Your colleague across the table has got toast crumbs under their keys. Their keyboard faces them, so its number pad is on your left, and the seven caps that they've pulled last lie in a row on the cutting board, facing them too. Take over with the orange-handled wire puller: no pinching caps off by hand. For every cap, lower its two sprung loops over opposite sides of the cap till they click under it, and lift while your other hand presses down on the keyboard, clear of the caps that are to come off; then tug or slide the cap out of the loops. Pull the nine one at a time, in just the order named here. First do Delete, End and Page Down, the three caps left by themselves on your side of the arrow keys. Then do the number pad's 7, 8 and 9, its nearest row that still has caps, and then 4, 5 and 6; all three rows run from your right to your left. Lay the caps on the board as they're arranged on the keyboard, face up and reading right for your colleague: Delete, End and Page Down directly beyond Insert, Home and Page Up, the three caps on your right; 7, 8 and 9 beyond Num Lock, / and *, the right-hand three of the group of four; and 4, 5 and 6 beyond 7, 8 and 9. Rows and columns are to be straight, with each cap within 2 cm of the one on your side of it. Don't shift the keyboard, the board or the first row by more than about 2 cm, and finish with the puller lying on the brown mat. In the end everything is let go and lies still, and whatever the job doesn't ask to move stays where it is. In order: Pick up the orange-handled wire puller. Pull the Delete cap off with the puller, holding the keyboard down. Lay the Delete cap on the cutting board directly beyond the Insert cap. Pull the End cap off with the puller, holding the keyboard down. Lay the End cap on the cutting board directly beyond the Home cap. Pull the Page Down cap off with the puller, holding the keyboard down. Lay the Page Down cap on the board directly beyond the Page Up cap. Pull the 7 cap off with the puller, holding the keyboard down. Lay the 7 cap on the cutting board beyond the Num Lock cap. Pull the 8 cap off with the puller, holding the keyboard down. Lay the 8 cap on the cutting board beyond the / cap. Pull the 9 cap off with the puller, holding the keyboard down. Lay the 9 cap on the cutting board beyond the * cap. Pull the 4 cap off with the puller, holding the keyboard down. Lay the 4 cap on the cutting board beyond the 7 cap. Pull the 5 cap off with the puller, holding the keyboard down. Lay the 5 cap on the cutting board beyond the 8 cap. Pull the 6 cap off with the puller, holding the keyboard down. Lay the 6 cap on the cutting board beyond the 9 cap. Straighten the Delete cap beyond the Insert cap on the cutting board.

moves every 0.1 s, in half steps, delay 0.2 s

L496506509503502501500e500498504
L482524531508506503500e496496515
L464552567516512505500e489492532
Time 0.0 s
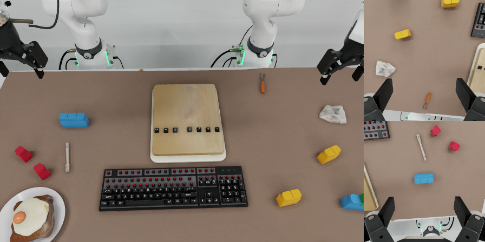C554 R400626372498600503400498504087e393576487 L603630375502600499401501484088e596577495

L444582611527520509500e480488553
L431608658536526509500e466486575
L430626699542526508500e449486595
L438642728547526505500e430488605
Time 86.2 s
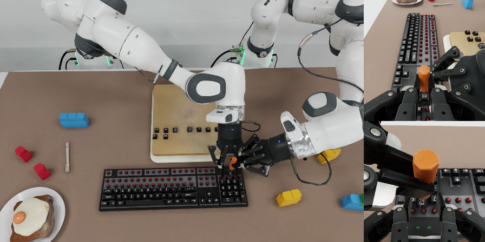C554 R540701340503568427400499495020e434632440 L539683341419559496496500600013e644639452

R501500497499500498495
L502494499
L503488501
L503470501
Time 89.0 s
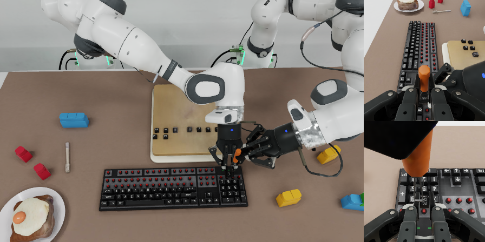C554 R540701340504568427400500495016e433632440 L539670341420560496495500600013e643634453

L496498502
hold
hold
hold
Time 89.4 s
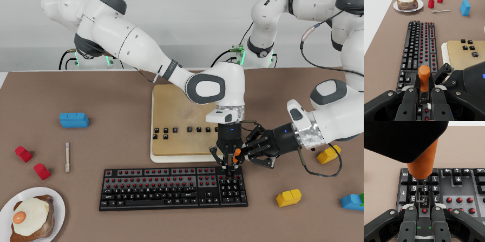C554 R540701340503568426400500495016e434632440 L539671341420560497495499600013e643634453

hold
R498498501
R499500503
R495498512
R492496520
R481490534
R470484547
R450476561 L495500498
R429468572 L494500496
R410468579 L490502494
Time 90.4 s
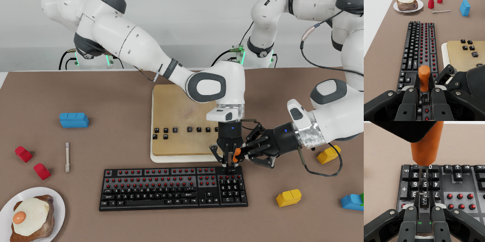C554 R540701343504568427400500495016e432629440 L539670341420559496496500600013e643634453

R395472584 L487502491
R401482574 L487500491
R397490576 L483502488
R396498579 L481504485501500502490
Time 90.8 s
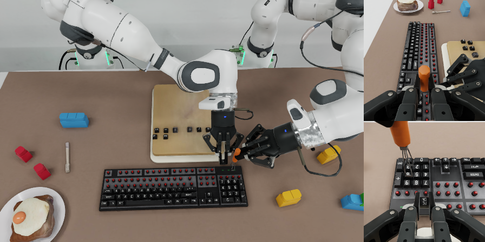C554 R532696351504568426400500495016e424618441 L539670341419559496496500600013e643634453

R405502574 L480506483
R399502575 L481512480
R394502578 L481516476501500502490
R399502571 L483518475
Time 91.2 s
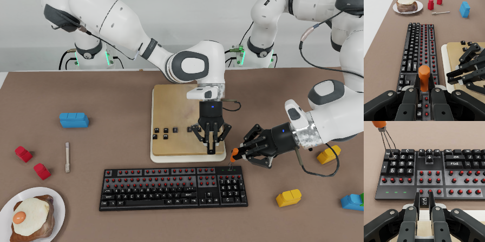C554 R522696360503567426400500495016e416607444 L537671341419558497496500600013e642635452

R394502574 L484522472
R387504574 L486528471
R402506563 L488524472
R401512561 L492530475
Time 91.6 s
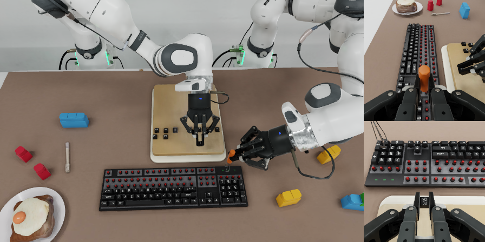C554 R513695368504567426400500494016e410599449 L535673341418557497496500600013e641636451

R403518560 L494534474
R408524557 L495540476
R412526551 L495544478
R424526540 L495544478
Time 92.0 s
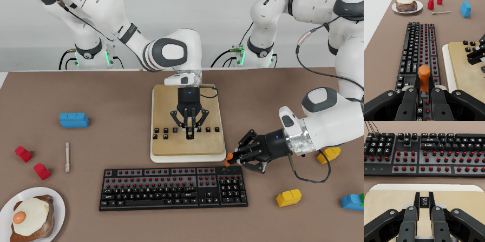C554 R507697373504567426400500494016e407594453 L534676340418557497496499600013e641638450

R436524532 L496544479
R447520524 L496542479
R454516519 L497540481
R456514515 L497534481
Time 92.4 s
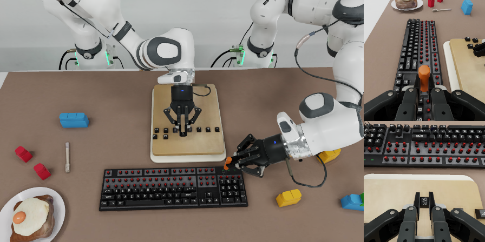C554 R502700377504567426400499494016e405592456 L534682340417556498496499600013e641640450

R457514513 L497530481
R457518513 L497524481
R457520513 L498522483
R457524513 L498518483
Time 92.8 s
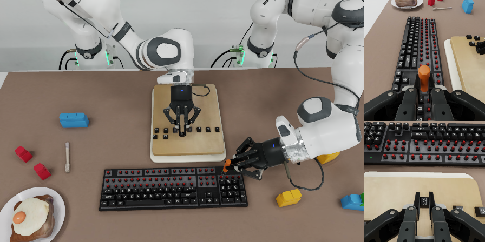C554 R502700377504567426400499494016e405592456 L534684340417556498496499600013e641641449

R459526512 L498516483
R458528510 L498516483
R456528511 L498516483
R458528510 L496512484
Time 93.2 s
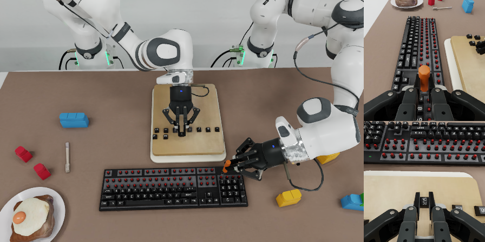C554 R501701377504567425400499494016e405592456 L534685340417556498496499600013e641642449

R459526512 L497508486
R462524513 L499504489
R463522512 L502500495
R465520511 L504500498
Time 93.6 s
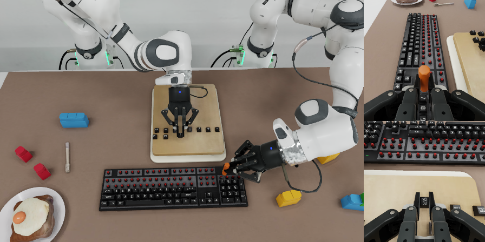C554 R500702377504566425400499494016e405592456 L533687338419558497496501600013e640642448

R465520511 L504500503
R469516509 L502500504
R476506505 L502500504
R484496504 L502500504
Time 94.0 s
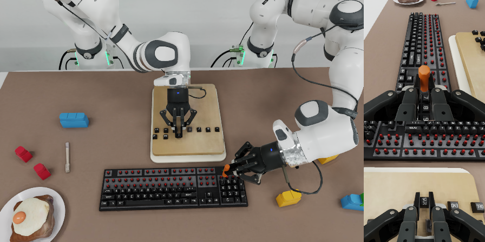C554 R498705378503568426400500495016e405592456 L534687337419558496496501600013e639642448

R492490502 L502500504
R498488501 L502500504
R501490502 L502498504
R501496502 L502498504
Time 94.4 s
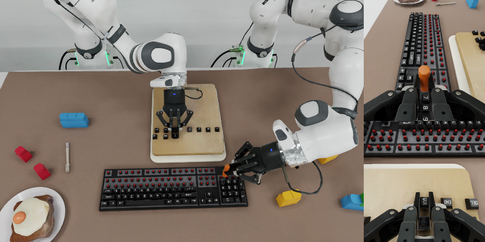C554 R495705379503568426400500495016e404591457 L534687337419558497496500600013e639642448

hold
R503504501
R504504500
R504504500
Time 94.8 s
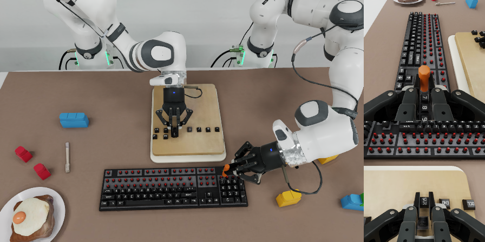C554 R495704379503567426400500495016e404590458 L534687337419558497496500600013e639642448

R504504500
R504504500
R504504500
R504504498
R502504499
R501504497
R501504497
R501504497
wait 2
R504502498
R504504498
R504506498
R504508498500502500514 L498500501501500502490
R504508498500502500506 L496500502
R504506498500502500506
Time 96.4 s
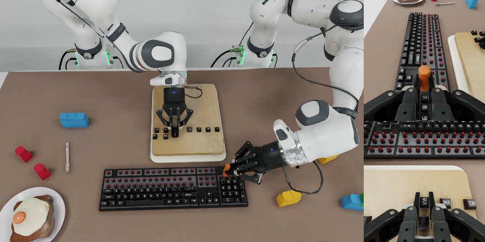C554 R496705379503567426400500495020e404591457 L534687337419558497496500600013e639642448

R503504496 L496500502
R501496497 L496500502
R499488498 L496500502
R499476498
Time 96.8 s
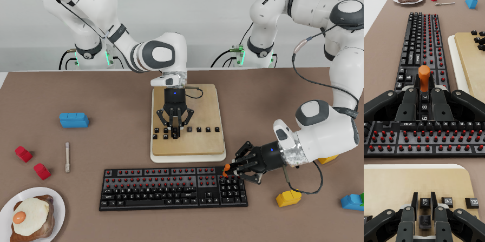C554 R496705379503567426400500496022e404591457 L534687337419558497496500600013e639642448

R500462500
R504454498
R504448496
R508452489498496505500
